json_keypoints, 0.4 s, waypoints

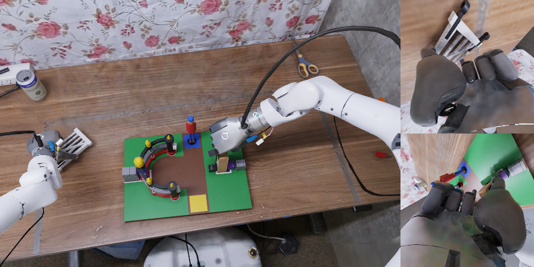R 503 -104 129, 39 -1 -92, -7 -100 -2, 51, tips -73 -134 226, -70 -199 229, -24 -140 128, -9 -151 127, 10 -155 115. L 626 416 34, -1 -1 -100, 79 61 -2, 73, tips -77 132 210, -80 222 209, -31 151 116, -11 156 108, 6 158 101. Camera 112 38 1037, 45 -8 -89, -17 -98 0
{"right": {"points": [456.7, -103.0, 239.5, 505.4, -68.2, 129.6, 500.7, -139.3, 128.1], "thumb": [-73.5, -134.5, 226.1], "index": [-69.8, -198.6, 229.2], "middle": [-23.8, -140.1, 127.6], "ring": [-8.9, -151.2, 126.9], "little": [10.0, -154.8, 115.2]}, "left": {"points": [627.8, 417.8, 153.8, 662.9, 444.9, 32.9, 589.4, 387.9, 34.6], "thumb": [-77.3, 132.2, 209.7], "index": [-79.9, 222.0, 209.0], "middle": [-30.5, 151.2, 115.5], "ring": [-10.7, 155.9, 108.2], "little": [5.9, 158.2, 101.2]}}

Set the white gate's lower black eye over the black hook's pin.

{"right": {"points": [474.5, -90.3, 334.8, 556.1, -62.0, 243.6, 532.5, -131.6, 231.3], "thumb": [-73.1, -135.3, 226.1], "index": [-69.7, -198.6, 229.2]}, "left": {"points": [608.4, 374.4, 262.0, 637.9, 368.0, 143.3, 589.8, 356.0, 142.3], "thumb": [-77.3, 132.1, 209.7], "ring": [-10.8, 155.9, 108.1], "little": [5.9, 158.3, 101.1]}}
